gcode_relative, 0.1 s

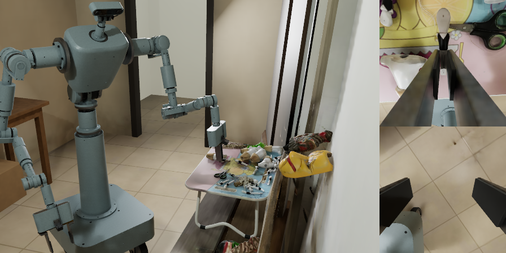R 443 -396 -203, 35 1 -94, -1 -100 -2, 88. L 642 383 57, 10 7 -99, 39 -92 -3, 9. Base. Camera 1852 -856 855, -71 61 -34, 65 76 0

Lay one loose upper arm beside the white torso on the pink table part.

T2 G91 G1 X-26.5 Y-13.6 Z-5.5 A-0.7 B0.2 C-1.0 S0.0
